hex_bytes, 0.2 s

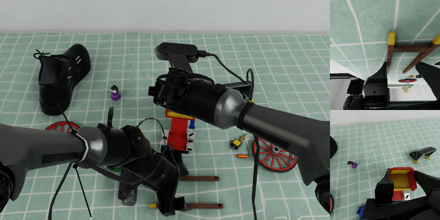R 45 467 427, 9 76 64, 99 1 -15, 72. L 43 561 229, 52 85 1, -1 0 100, 72. Camera 577, 0 77 63, 100 -1 0

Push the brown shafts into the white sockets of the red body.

800800800800800800AEE7B27CF6C87BC8138CCB02
